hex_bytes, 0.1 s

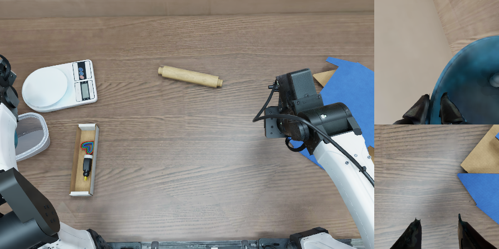R 211 707 279, -1 92 40, 100 0 3, 29. L -535 686 329, -80 55 24, 49 83 -27, 8. Camera 900, -1 93 36, 100 1 0

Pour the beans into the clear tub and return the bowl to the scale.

800800800800800800ACE83780A7C38657C584FFFF
